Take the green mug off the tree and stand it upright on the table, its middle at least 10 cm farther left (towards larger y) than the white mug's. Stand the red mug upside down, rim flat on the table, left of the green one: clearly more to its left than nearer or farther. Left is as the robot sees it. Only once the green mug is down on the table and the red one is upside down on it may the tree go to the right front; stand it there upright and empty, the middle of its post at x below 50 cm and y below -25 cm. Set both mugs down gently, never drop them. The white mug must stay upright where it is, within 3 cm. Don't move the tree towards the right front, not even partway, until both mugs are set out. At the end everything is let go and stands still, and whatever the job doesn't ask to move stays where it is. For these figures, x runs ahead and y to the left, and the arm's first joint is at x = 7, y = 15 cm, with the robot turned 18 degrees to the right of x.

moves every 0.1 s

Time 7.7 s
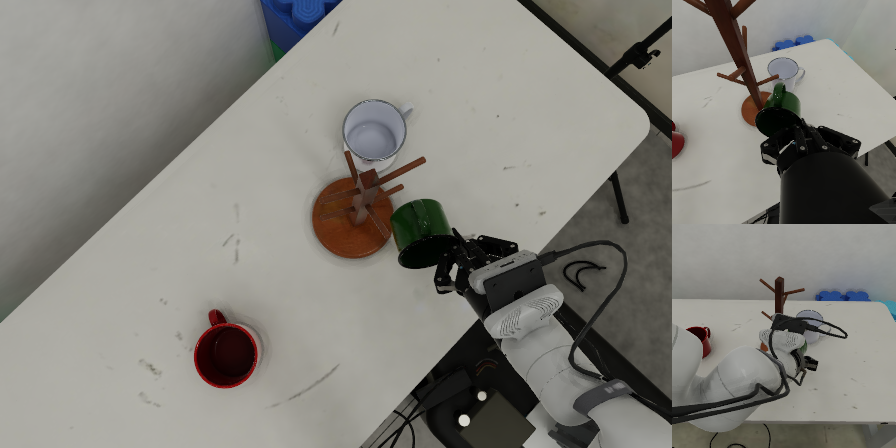C582 R544697273474572564592498540008e540569169

R457516406451539512492e337528489
R453518403449541512492e341534493
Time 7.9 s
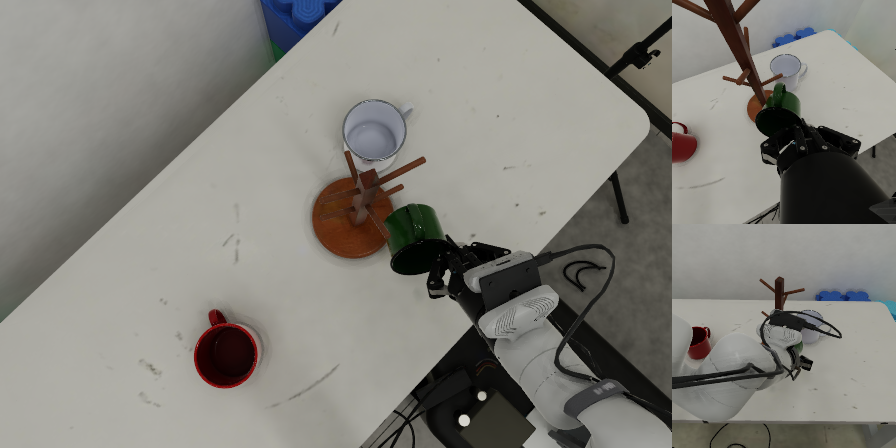C582 R541696271473575561593504536008e532569168

R454519403449540510492e349537495
R450521400446542511492e354541499
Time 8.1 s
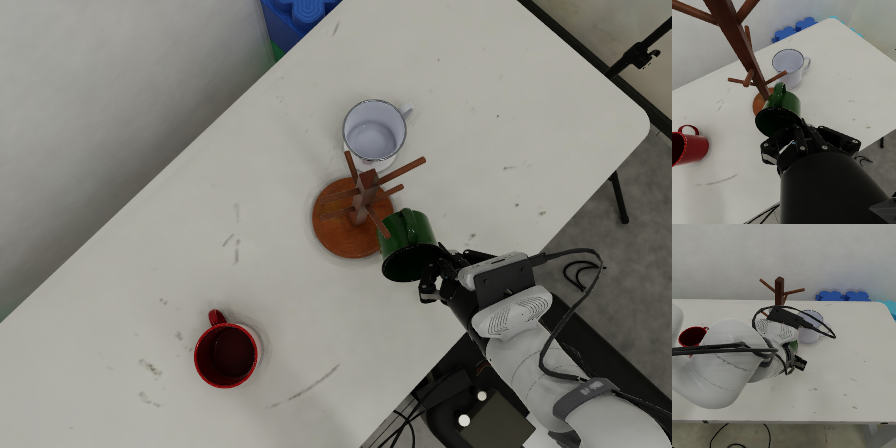C582 R538697267473578556594510532008e525570168

R453521402447541509492e364542500
R449522399444543509492e371545506
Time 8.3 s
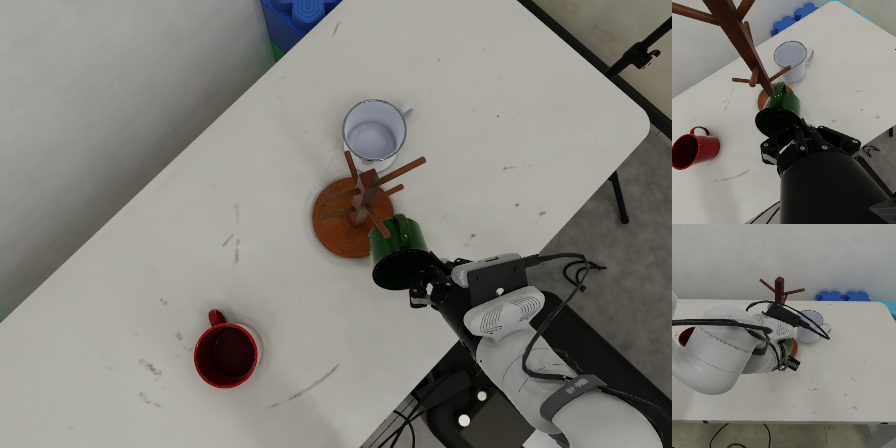C582 R535697264473581551595516526008e518571169

R453521404446542507492e383544507
R448522401443544508492e391546513
